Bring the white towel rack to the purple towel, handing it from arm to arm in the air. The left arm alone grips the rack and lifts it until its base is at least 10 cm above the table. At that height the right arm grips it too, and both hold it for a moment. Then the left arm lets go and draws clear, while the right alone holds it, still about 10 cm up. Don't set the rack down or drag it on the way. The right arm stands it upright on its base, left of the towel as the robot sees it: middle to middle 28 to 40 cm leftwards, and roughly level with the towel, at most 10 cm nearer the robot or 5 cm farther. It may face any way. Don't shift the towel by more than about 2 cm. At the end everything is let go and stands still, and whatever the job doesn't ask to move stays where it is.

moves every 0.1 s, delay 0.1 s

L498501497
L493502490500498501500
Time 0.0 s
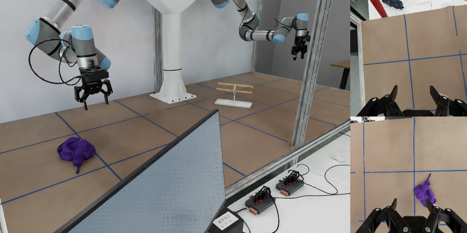C521 R415593508506600503419507441088 L727583745505600497415503448088

L485504479500497501500
L474507464500494502500
L461510450501492503500
L447514437501490504500
L433517427502488505500
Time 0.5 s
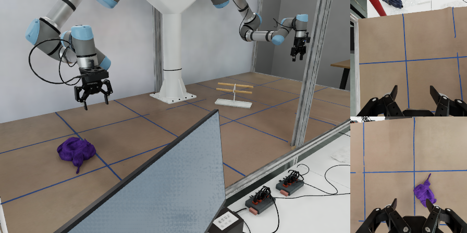C521 R415593508506600503419507441088 L720585737503600498418501443088

L419521420502486506500
L405523415502484507500
L423519434502487506500
L413520434502486506500
L403521436503485507500
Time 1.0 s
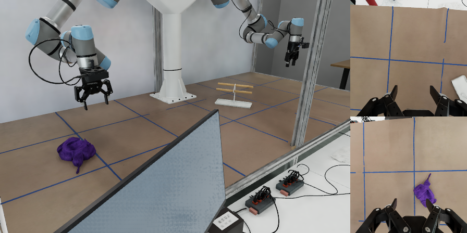C521 R415593508506600503419507441088 L697591714497600500427498432088

L386524433504484508500
L406519447503487506500
L397519449504486507500
L389518453505485507500
L377518455506484508500
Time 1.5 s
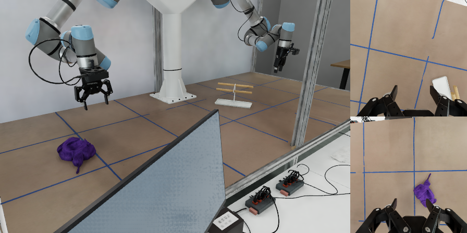C521 R415593508506600503419507441088 L668598697490599503438496421088

L401514466505487506500
L397513471505487507500
L397511476506487506500
L393510479506487507500
L395508482506487506500
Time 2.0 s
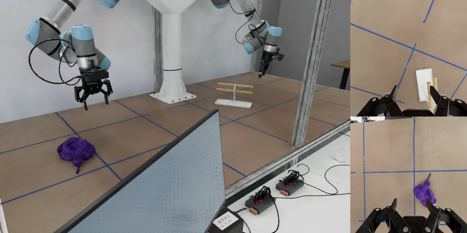C521 R415593508506600503419507441088 L636602687483598506451497413088

L404506486506488506500
L420504491505490505500
L440502494504493504500
L461501497503495502500
L477500498502497501500
